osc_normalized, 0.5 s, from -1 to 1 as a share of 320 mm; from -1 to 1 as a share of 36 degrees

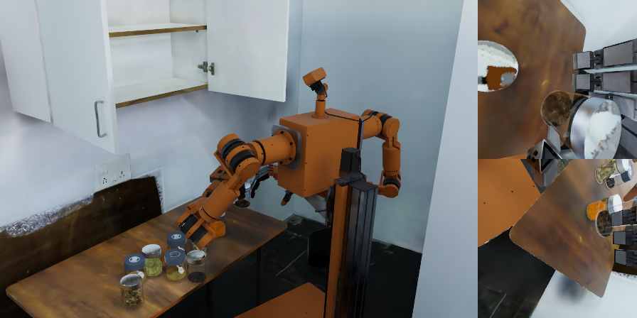R 347 -54 165, -14 10 -99, -99 -5 13, 114, tips -129 -30 147, -220 -158 114, -204 -195 107, -176 -221 95. L 452 103 187, -11 -6 -99, 98 -20 -9, 54, tips -129 53 135, -170 139 122, -118 142 128, -91 163 116. Base. Head 28 33. Camera -1214 1283 1128, 77 -54 -34, -58 -82 0

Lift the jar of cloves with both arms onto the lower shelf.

[-0.010, 0.006, 0.000, 0.008, 0.011, 0.013, -1.00, 0.000, 0.000, 0.000, -0.006, -0.003, -0.005, 0.000, 0.000, 0.000, 0.000, 0.000, 0.000, 0.011, 0.025, 0.056, 0.034, 0.107, -0.011, 0.14, 0.000, 0.000, 0.000, 0.000, 0.000, 0.000, 0.000, 0.000, 0.000, 0.000, 0.000, 0.000, 0.001, 0.000, 0.001, 0.000, 0.000]
